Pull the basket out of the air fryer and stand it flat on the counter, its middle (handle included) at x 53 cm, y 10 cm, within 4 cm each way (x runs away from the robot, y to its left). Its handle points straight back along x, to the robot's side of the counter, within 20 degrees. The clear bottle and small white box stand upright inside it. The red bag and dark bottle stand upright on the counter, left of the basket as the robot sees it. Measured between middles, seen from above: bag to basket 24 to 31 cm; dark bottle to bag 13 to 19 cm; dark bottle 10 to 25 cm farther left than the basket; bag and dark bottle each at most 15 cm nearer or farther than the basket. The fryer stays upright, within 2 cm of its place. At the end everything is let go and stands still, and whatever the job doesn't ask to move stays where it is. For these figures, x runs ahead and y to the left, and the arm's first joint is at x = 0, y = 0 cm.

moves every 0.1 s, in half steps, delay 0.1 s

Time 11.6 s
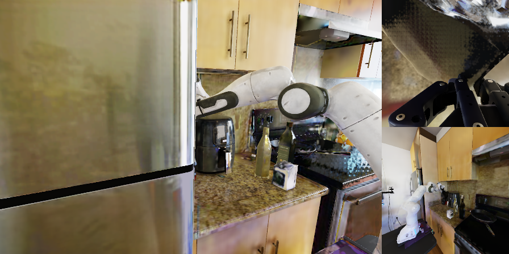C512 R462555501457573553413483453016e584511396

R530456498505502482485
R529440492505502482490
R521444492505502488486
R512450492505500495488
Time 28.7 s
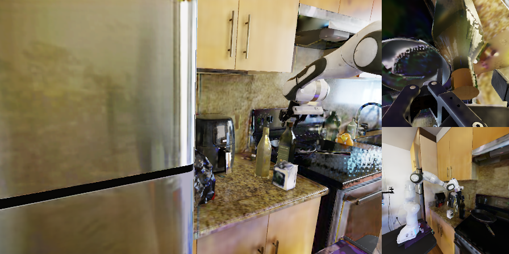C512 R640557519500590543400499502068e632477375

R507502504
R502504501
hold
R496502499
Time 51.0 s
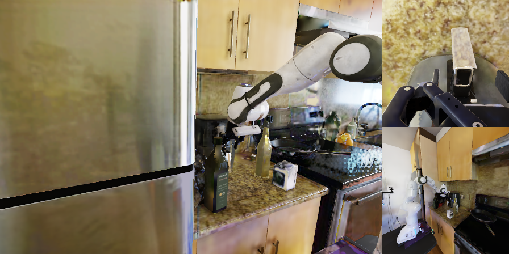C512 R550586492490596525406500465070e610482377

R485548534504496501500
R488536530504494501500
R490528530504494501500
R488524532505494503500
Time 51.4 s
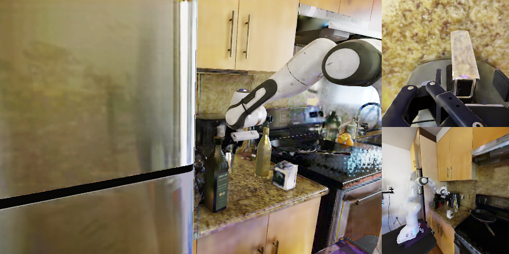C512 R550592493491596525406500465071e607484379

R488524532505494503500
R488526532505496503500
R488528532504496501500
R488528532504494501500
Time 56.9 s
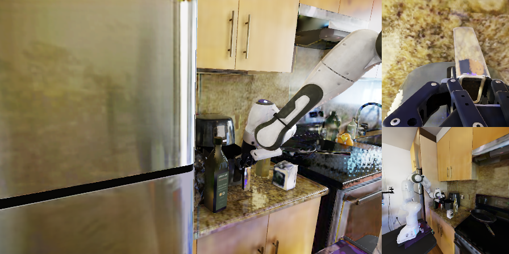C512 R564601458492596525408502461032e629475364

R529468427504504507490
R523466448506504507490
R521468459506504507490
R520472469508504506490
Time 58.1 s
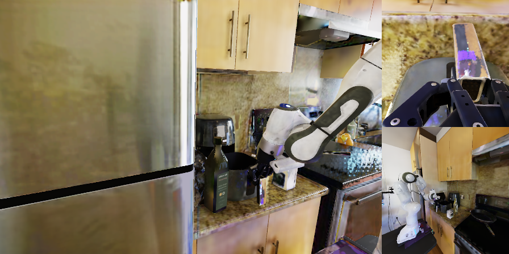C512 R572602437489596525408500460032e644474352

R511496503504506501490
R513500502504506501490
R513502502502506501490
R512502505502506499490
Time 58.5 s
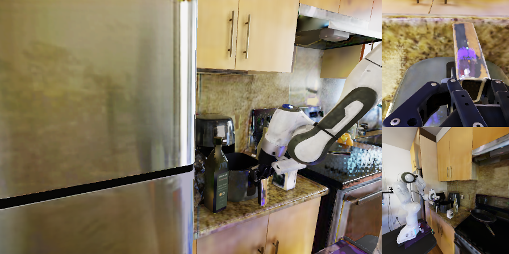C512 R572602436488596526408499460032e645474351

R510502507502506499490
R509502510502506499490
R509502510501506498490
R509502510501506498490
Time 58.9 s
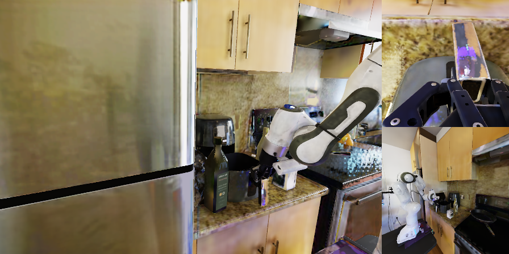C512 R573602436488596526408499460032e646474350

R507502510501506498490
R508502512501506498490
R508502512
R508502512
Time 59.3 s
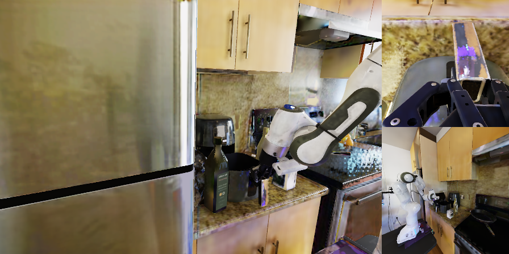C512 R573602436488596527408499462032e645474350

R505502511
R505502509
R502502508
R500502506
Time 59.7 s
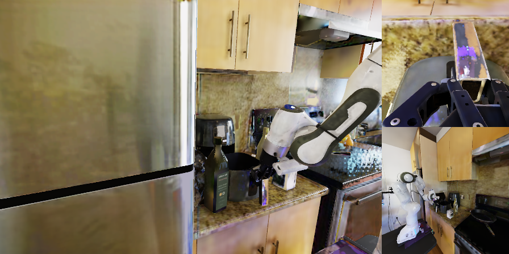C512 R574602436489596527407500463032e645474350

R500500506
R499500504
R499500504499500498525
R499500504499500498525
R499500504499500498525
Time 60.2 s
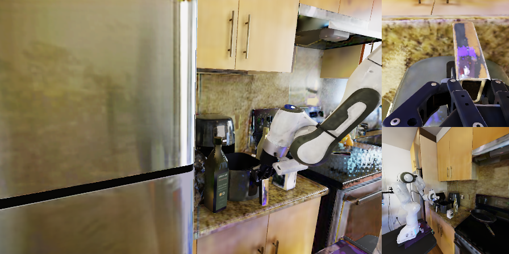C512 R574602436489596527407500463039e645474350

R495498504500498500517
R490494503501498502508
R491492498
R491492496
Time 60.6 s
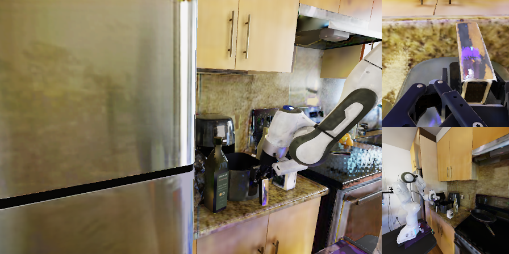C512 R575603438490596527407501464056e644474351

R492494494
R494496493
R496496495
R499496496
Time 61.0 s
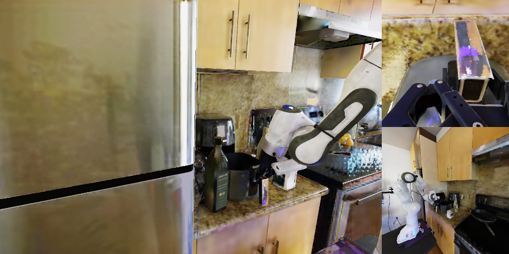C512 R574603437490596527407501463056e644474351

R501496498
R502464493501500502510
R505432488500500500510
R519406495498500499518
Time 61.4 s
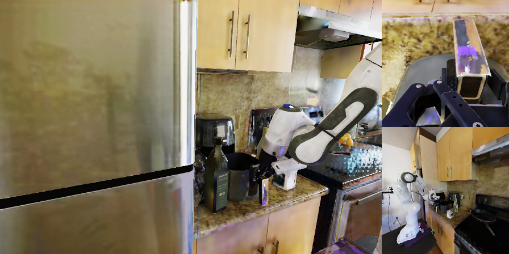C512 R574600437490596527407500463067e647474348

R530388502496500499510
R549408519492500500513
R564432534489502499505
R571458544487502498500
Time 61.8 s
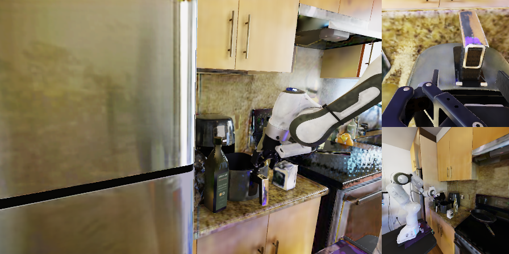C512 R579585440491596525406500465081e657476342

R572478554486502496500
R572490563486502494500
R572498569486502494500
R554504557488502493500
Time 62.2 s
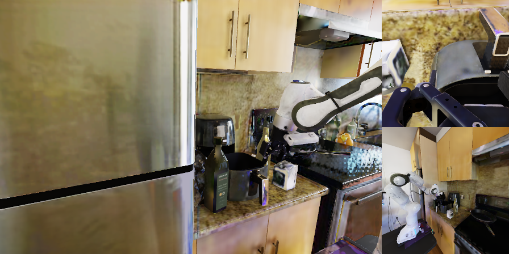C512 R590582447491598519406498466081e660478342

R553510562488502493505
R557514567487502491505
R565514575487504491500
R554512564490504493500
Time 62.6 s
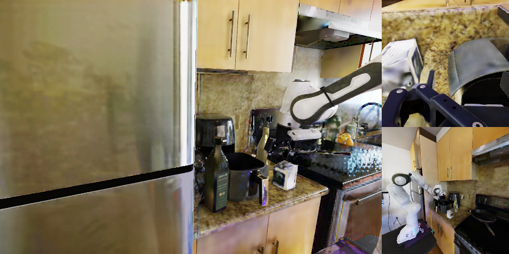C512 R599582454493599513405497468086e658477346

R554514566489502491500
R557516569489502491500
R561516574487502491500
R547514563490502493500
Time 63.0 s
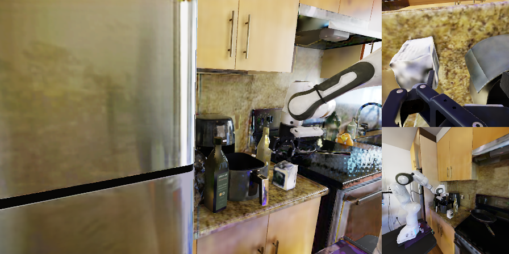C512 R608584462495599509405497470086e653475352

R542516559490502493500
R534520553491502492500
R531522549491502492500
R530520546493502491500
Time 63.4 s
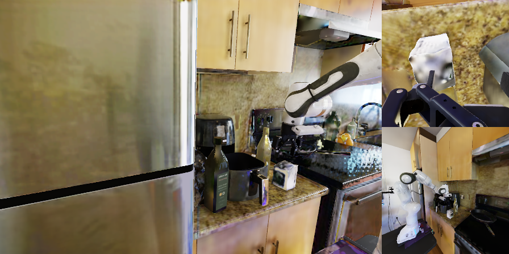C512 R613585468496600505404497472086e648475358

R526518538494500493500
R520516534494500493500
R517516531495500495500
R516516529495500495500
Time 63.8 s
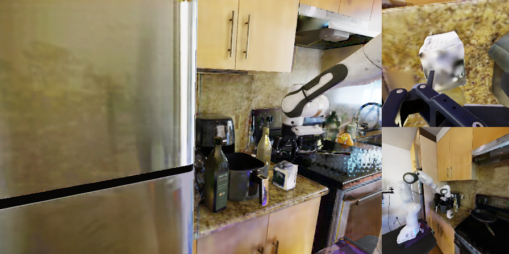C512 R616587472497600502404498472086e643475362

R516516527496500495500
R518516526496500495500
R515514523496500495500
R512510520
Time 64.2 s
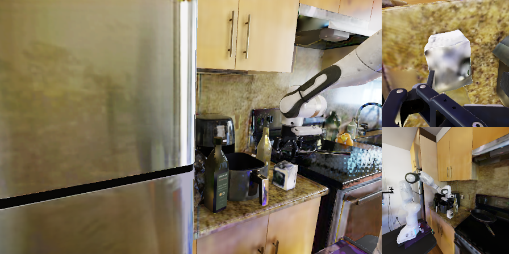C512 R618589474498600501404498473086e640475364

R509508516
R506506515
R506506513
R505506511
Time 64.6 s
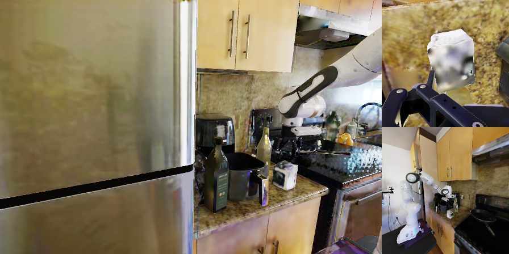C512 R618589475499600501404499473086e639475366

R505506509
R504504507
R503502503
hold
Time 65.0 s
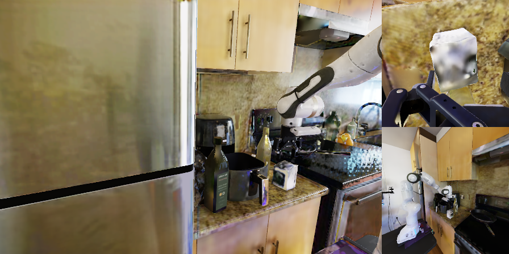C512 R619590476500600500404500473086e637475367

hold
hold
hold
R502502499501490502500
R505504503501480502500
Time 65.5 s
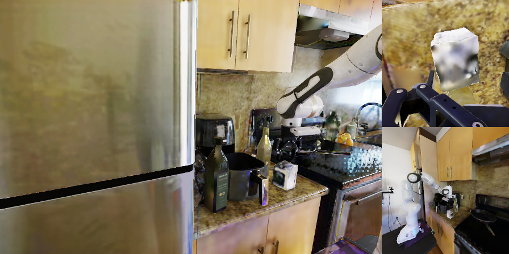C512 R619590476500600500404500472086e637475367

R508508506500468500500
R509512508500462500500
R507520510500468500500
R505526511502476499500
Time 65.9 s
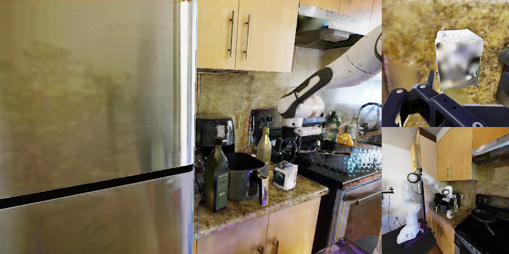C512 R620591476499600499410499456086e636475368

R505538509501486498500
R503546510503492497500
R501566510503496497500
R501582510
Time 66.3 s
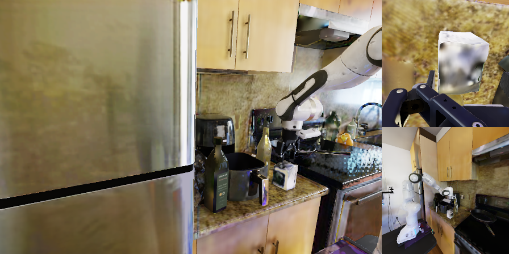C512 R620595477499600498413498450086e632476371

R504586507
R505582505
R505558505
R503536503
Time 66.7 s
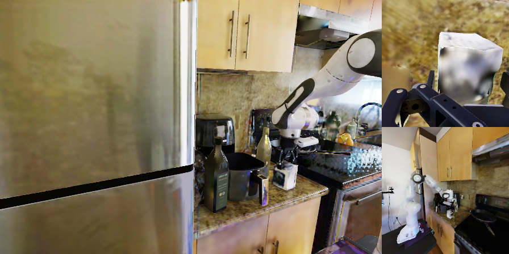C512 R620606477500600497413499450086e626478376

R503518503506500500500
R501508502507500502500
R501506502507500502500
R501506498
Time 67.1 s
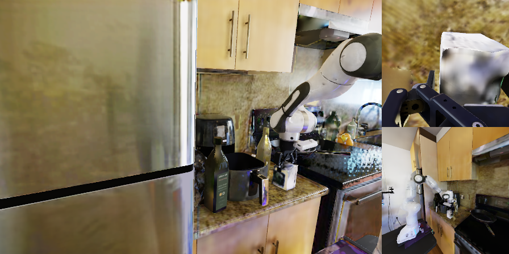C512 R620608478501600499413500450086e623479377

R500504494
R498500494
R496496495
R497494497
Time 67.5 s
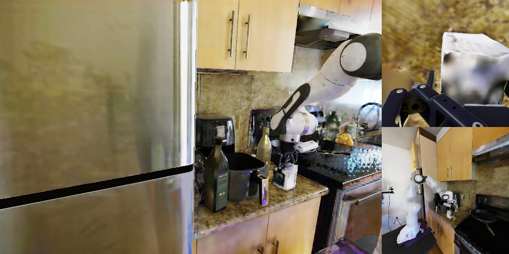C512 R621609478501600500413501450086e624479377

R498496499
R499498498500500500460
R502500499500500500460
R502500499499500498460
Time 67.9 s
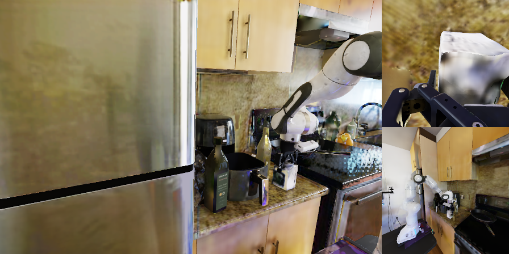C512 R620608478499600501413500450074e625479377

R502502499498500499460
R502502499498500499460
R502502499498500499460
R502502499498500499460
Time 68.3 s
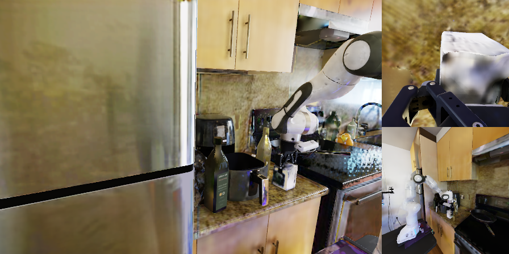C512 R620608478499600501413500450070e625478376

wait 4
R502480499
R502458499
R500434500
R499412504
R497418511505504503490
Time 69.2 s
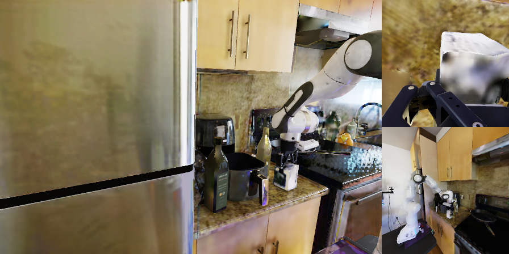C512 R621606476502600497414500448070e626478375

R495430512505506505490
R499450511505506503490
R501462510504506501490
R501470512504506501490
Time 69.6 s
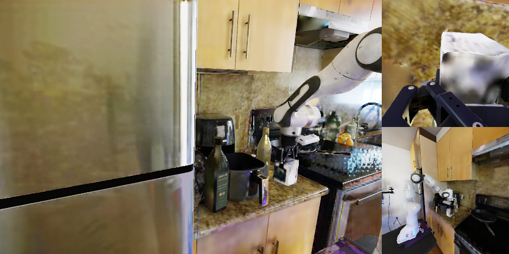C512 R620601476500600498414499448070e630477372

R501470512504506501490
R499472511
R498476509
R497486503
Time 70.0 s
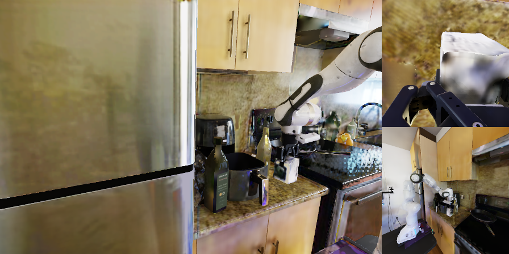C512 R621598477500600500413500450070e631476372

R496494501
R496502499
R496506499
R498506501
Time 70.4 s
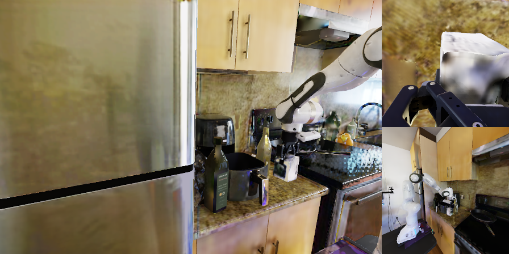C512 R620596477499600500413499451070e633476371

R501506502
R502506501
R504506501
R502506501
R502504501
